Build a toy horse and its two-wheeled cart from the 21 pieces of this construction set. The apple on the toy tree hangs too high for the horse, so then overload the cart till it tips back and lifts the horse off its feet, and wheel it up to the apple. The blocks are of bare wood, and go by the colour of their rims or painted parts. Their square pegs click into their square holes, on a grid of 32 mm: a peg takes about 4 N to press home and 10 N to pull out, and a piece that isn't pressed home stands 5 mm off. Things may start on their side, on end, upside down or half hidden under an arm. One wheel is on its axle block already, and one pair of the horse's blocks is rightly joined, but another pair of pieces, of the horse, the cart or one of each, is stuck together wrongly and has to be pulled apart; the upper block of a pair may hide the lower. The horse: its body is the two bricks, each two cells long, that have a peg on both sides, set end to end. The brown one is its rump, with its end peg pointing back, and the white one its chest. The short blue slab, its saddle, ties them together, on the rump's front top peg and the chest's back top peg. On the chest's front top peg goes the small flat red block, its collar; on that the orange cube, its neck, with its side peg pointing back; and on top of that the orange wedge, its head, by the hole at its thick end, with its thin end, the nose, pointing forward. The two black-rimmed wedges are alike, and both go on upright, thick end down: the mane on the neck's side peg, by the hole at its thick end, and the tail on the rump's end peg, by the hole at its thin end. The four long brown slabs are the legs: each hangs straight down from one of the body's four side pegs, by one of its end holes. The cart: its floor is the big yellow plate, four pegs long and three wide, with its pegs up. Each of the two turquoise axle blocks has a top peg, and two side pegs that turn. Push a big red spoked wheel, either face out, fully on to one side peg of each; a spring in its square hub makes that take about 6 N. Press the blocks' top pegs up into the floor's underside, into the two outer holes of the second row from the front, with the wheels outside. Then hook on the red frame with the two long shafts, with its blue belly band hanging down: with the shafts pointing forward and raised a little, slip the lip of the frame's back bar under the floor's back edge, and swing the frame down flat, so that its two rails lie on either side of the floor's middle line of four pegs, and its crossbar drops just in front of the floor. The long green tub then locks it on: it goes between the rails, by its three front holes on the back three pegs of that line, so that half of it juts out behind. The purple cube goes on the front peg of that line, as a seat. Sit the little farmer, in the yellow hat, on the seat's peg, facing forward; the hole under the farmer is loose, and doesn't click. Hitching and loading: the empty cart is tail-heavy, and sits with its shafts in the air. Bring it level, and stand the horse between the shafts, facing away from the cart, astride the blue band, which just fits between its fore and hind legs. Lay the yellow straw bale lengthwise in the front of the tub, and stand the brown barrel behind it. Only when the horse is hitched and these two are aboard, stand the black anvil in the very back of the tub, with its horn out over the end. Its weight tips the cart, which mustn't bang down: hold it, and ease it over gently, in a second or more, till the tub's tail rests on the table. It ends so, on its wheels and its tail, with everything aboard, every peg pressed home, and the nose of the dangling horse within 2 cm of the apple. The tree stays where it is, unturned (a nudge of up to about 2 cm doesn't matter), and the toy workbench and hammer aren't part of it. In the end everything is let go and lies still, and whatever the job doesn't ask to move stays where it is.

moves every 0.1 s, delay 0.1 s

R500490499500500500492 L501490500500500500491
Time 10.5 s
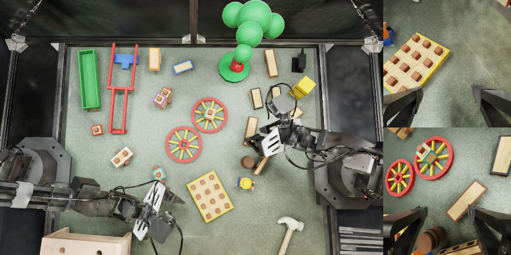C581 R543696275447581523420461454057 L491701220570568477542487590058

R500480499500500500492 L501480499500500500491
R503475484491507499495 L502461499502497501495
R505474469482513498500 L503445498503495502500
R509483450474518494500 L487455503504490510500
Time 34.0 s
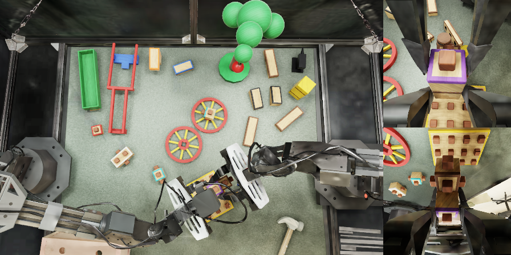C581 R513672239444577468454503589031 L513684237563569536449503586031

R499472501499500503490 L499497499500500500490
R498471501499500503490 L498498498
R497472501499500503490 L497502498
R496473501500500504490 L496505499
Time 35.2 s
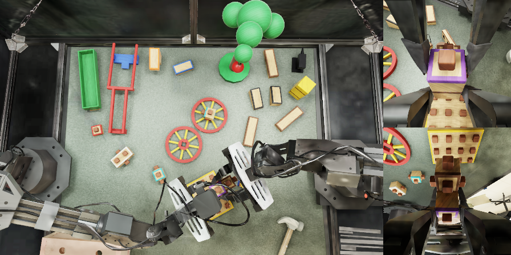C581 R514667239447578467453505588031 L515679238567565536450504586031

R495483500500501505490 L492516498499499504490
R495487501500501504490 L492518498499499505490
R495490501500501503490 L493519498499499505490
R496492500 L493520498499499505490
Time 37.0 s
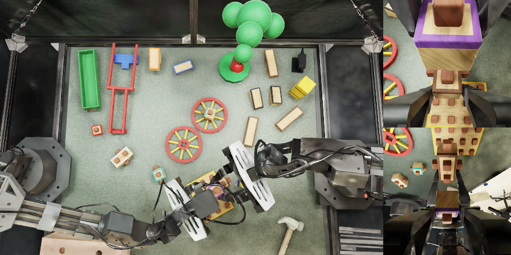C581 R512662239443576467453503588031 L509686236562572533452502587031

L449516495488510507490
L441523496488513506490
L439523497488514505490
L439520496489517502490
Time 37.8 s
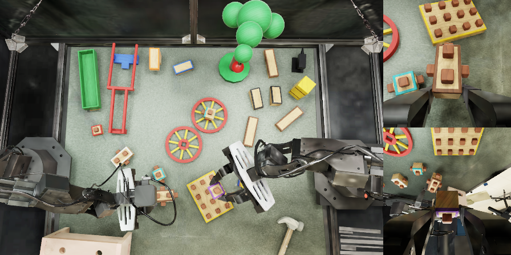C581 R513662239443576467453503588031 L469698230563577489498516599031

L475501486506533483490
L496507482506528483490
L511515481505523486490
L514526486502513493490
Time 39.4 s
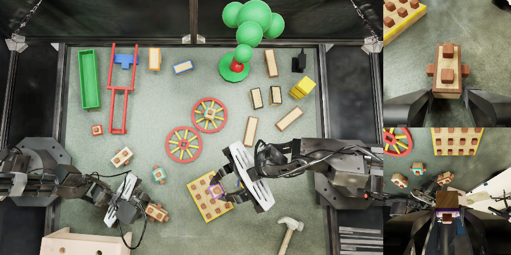C581 R513662239443576467453503588031 L468713221568564464546501589031

hold
L500500500500500500514
L500499500500500500513
L500500500500500500511
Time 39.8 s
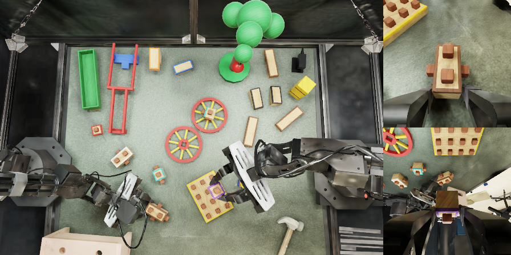C581 R513662239443576467453503588031 L468713221568564464546501589041

hold
hold
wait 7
R499505492504491499490 L500493500
R499510484507482497490 L499485500
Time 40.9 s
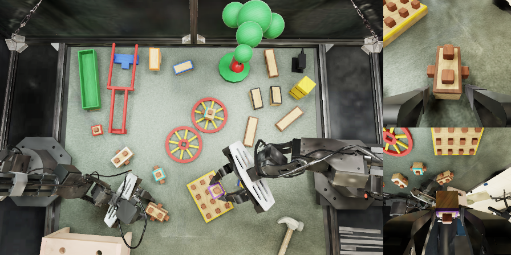C581 R512663239444576467451502587031 L468712221568564464546501589042

R501518473510470496490 L499476501
R503523466511463495490 L498471501
R506528464510459494490 L499462502501500496500
R508528464509458494490 L501452502501500492500
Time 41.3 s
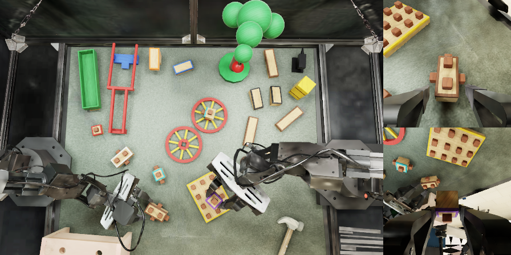C581 R511670230464584459420495560031 L468702221569563464545502589042

R512527467508457495490 L503441502500499486500
R513526469506457495490 L503434503499499482500
R515525471504457496490 L503430502498499480500
R517525472503457496490 L501430501498499480500
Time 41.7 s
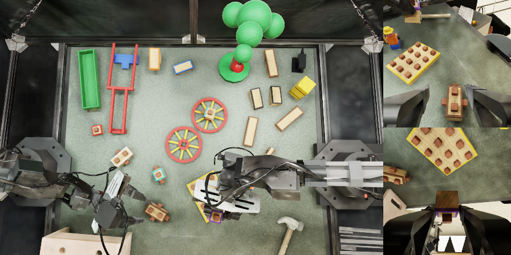C581 R514680219492588454401497511031 L470679223582546466542494591042

R520525474500456495490 L500430501497499480500
R521524476499456495490 L501428500497500479500
R522523479496457494490 L502425500497500478500
R522521480495457494490 L501424499497501478500
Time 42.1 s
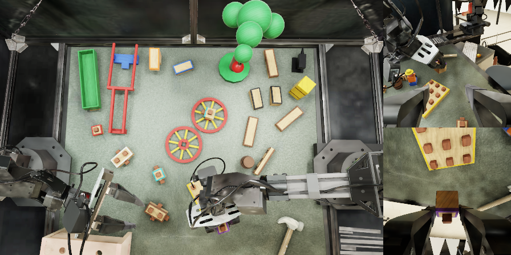C581 R520690211521588457409502459031 L470654225591523466537488592042

R524522483493458493490 L500424499496501479500
R524522484492458493490 L499423498496501479500
R520525488492467493490 L498424500496500480500
R516526491494475494490 L497423500497500480500
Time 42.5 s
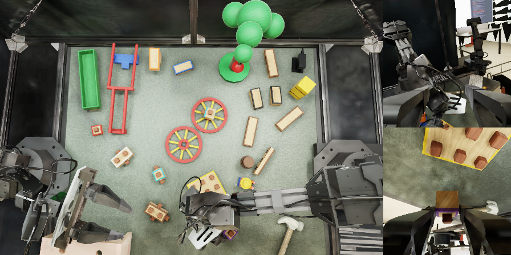C581 R527700205548581466439502421031 L469627225594497465534483593042

R509526496497487497490 L495423499497501480500
R505524498498494499490 L494424498497502481500
R502513498 L494423498497502481500
R502503499 L494424499497501481500
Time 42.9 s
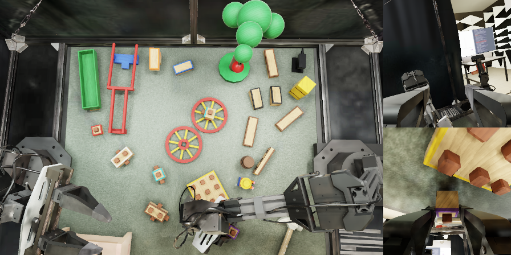C581 R528709204553578468448501414031 L467600226590473465530480593042

R503499499 L495425499497501481500
R503498499 L495424499497501480500
R503498499 L499426498497501481500
R503498499 L502428497498501481500
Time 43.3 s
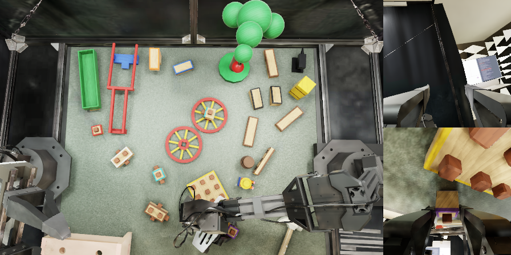C581 R528709204553578468448501414031 L463572227579449467524476594042

R503498499 L507441496498501483500
R502498499 L511453496498501485500
R503498499 L510474497498501491500
R503498499 L507490498499501497500
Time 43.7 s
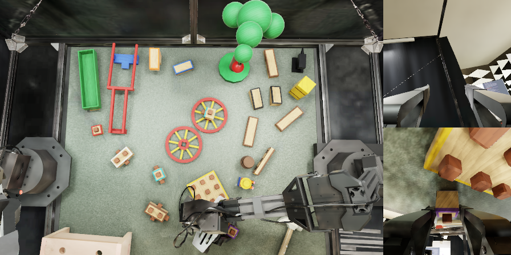C581 R528709204553578468448501414031 L464554226568434468520475595042

R503499499 L506499499
R503499499 L505500499
R502498498 L507502499
R502499499 L506502499
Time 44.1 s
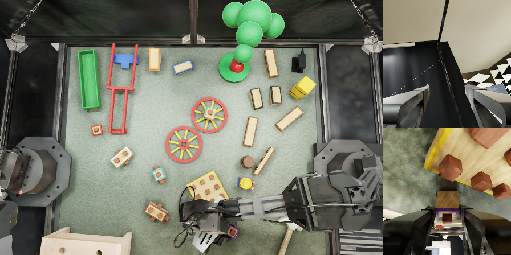C581 R528709204553578468449500414031 L464553226567433468520475595042

R502498498 L506503499
R502498498 L503501500
R502499499
R502498499
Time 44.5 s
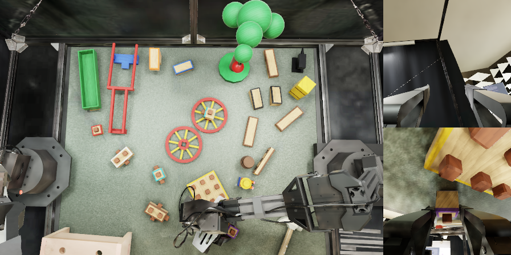C581 R528709204553578468449500414031 L466554226568434467521475595042

R502498498
R501498498500499500514
R502498499500499500514
R503499499500499500511
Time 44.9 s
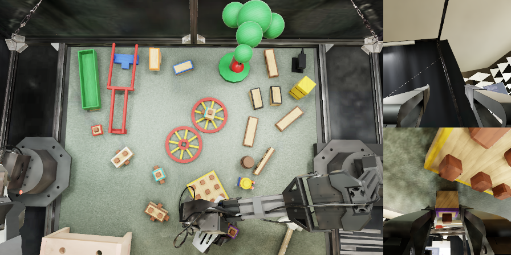C581 R529709204554578469449501414042 L466554226568434468521475595043

R501498499
R500497500
R499498501
R499497501
R499497500
R499498500
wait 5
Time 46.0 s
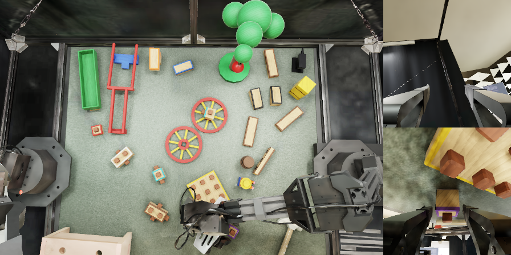C581 R529709203554579469450501414043 L466554226568434468521475595043

hold
R500491500 L508510510494500507515
R500483500 L516520520487501514515
R501472501500501501500 L526537533479501522508
R501466502 L532552540474501527500
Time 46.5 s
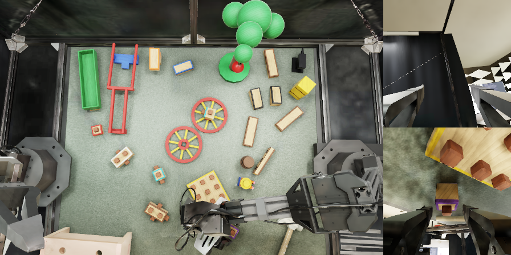C581 R529704203553579469450500413043 L471559231576440475525491596057

R499453509499504507500 L532559544470500527500
R498443517498506511500 L532563545469499527500
R499435526497509516500 L529564545467497525500
R503434532497510517500 L527565546467495524500
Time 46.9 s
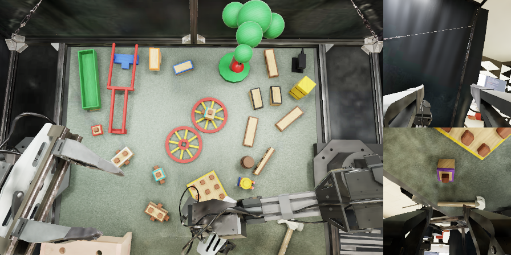C581 R529684208541584465447492416043 L482578247592462494521537590057

R509435533497511520500 L524565546465494522500
R514437532498511520500 L521565548464493521500
R520442531498511521500 L518565547464491519500
R524446531499511521500 L515563547465490518500
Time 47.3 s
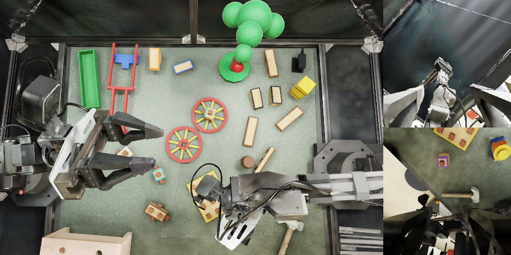C581 R534663218517590460441477423043 L490596261598485510504573568057

R524461526500509518500 L511561545464488515500
R522473521500508515500 L509559545463487514500
R511489512500505507500 L506557544463485512500
R502500506500503502500 L505554544464484511500
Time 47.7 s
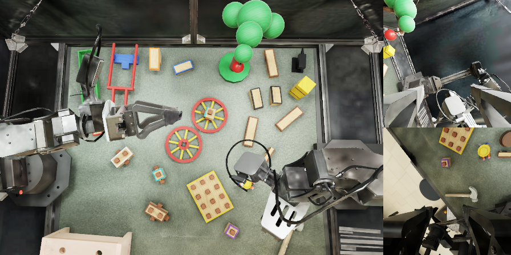C581 R544646226490591459441462429043 L495621280595518526477595519057

R496508502 L504550543465482509500
R495508501 L503549543465481508500
R495508501 L501547541468480507500
R495507501 L500548541468479506500
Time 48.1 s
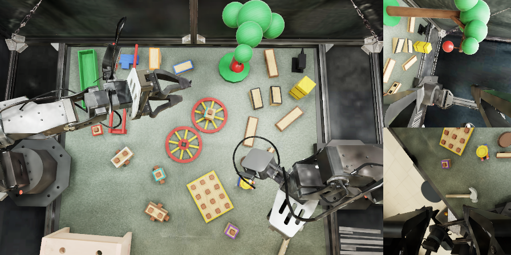C581 R544646226490591459441462429043 L497640296584543534468589467057

R496507501 L499547541468478505500
R497505501 L498547540468477505500
R499503501 L497547540468476504500
R499502501 L497548539469475503500
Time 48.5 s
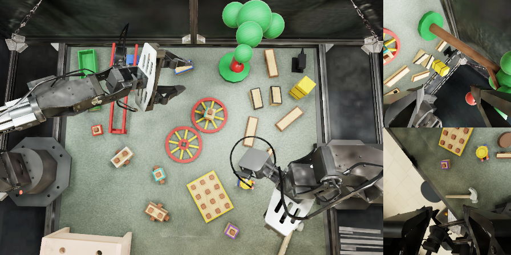C581 R543647227491591459440463430043 L497660310570563534479563425057

L497550538469474503500
L496551537469474503500
L496553537470473503500
L495555538471472502500
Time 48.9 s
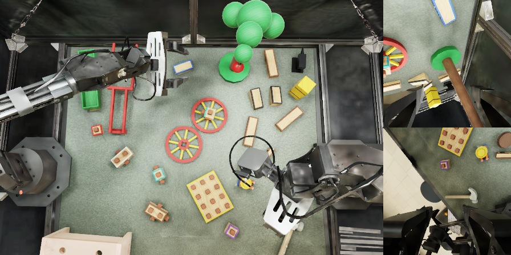C581 R543648227491591459440463430043 L496681325555579526507527404057

L496555533475475502500
L496553529478478502500
L498540518487486501500
L500530509494493500500
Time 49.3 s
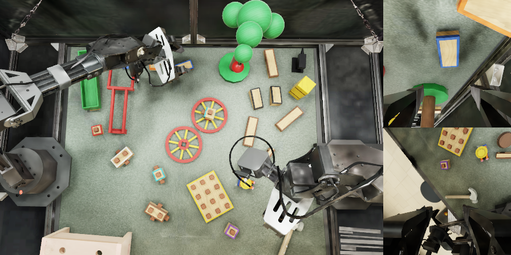C581 R543648227491591459440463430043 L494703335545588517534500406057

L503512502
L504499500
L502491500
L502490500
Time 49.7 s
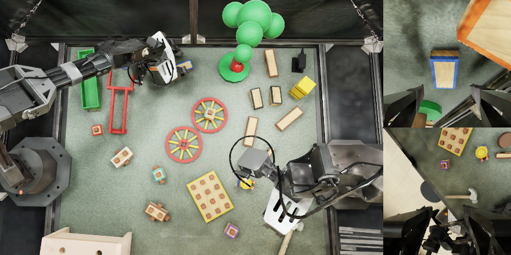C581 R543648227491591459440463430043 L494708336544588516536498407057

L503490499
L503490499
L502490500
L502491500
L502492500
L501495499
L501497498
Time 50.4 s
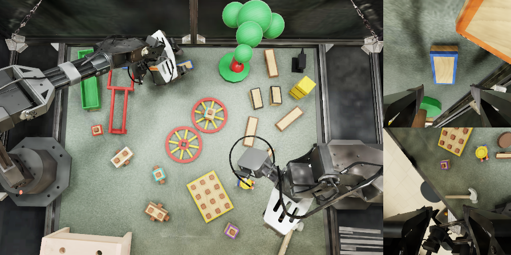C581 R543648227491591459440463430043 L494706336545588517536499407057

hold
hold
hold
hold
L499502499
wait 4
L502504498500501500500
L505506496500502500500
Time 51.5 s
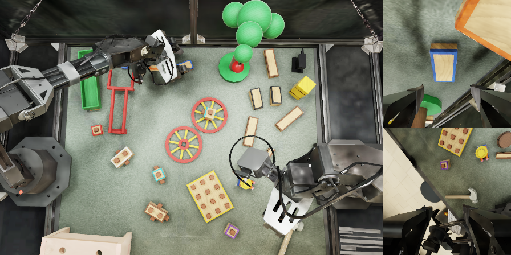C581 R543648227491591459440463430043 L494706336546587517536499407057

L504507496
L503506497
L502512498
L501516498
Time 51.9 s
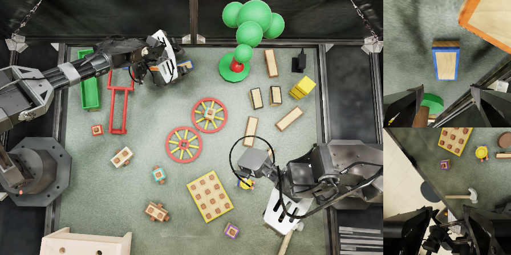C581 R543648227491591459440463430043 L495705336547587517534500406057

L500517499
L500518497
L500518497
L499519497
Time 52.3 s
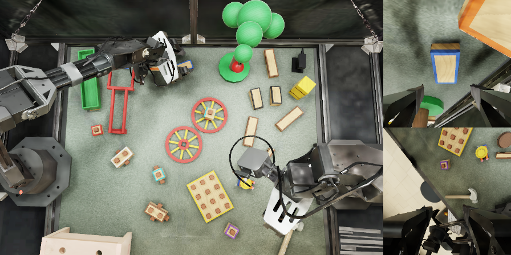C581 R543648227491591459440463430043 L496708336547587517534500406057

L499517497
L499517497
L499516497
L499514498
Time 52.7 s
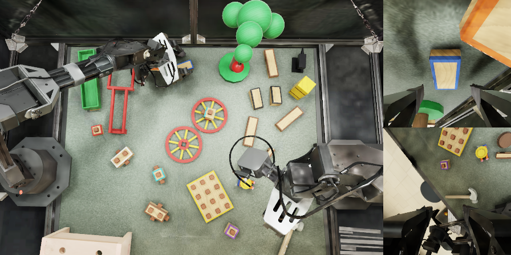C581 R543648227491591459440463430043 L496710336547587517534500406057

L499512497
L499511497
L499511497
L499510497
L499511497
